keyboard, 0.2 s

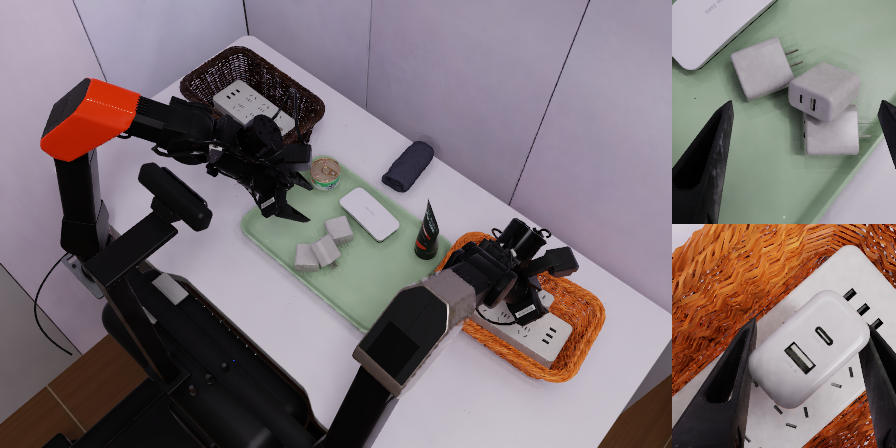R 352 1009 500, 67 73 10, 18 -3 -98, 47. L -58 957 670, 71 70 -3, -4 0 -100, 70. Camera 1115, 0 84 55, 100 0 0

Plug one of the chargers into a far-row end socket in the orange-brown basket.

R> d1 f2 e1 x45 L> w1
